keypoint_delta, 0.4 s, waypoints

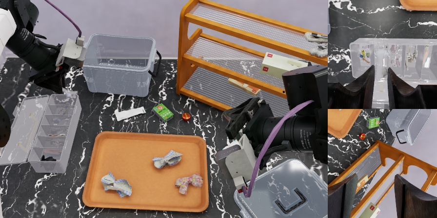R 137 482 377, -67 61 43, -46 -79 41, 47. L -264 568 561, 49 87 5, -2 7 -100, 15. Camera 734, 0 76 65, 100 0 0

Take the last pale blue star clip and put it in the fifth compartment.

R500496500496495504501502499 L479527515476512502476513493
